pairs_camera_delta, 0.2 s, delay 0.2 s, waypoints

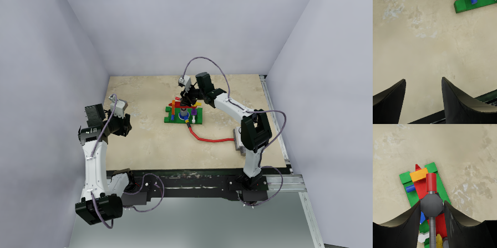R -18 -136 973, -78 -7 62, 41 -81 42, 30. L -294 11 848, 26 -26 93, 94 30 -18, 50. Camera 966, -1 -48 -88

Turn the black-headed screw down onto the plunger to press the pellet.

R: position x=+4 y=+0 z=+0 rotation rx=+0.6 ry=+11.8 rz=+21.9 grip=-30 | L: position x=+0 y=+0 z=+0 rotation rx=-0.3 ry=+0.0 rz=+0.0 grip=+1
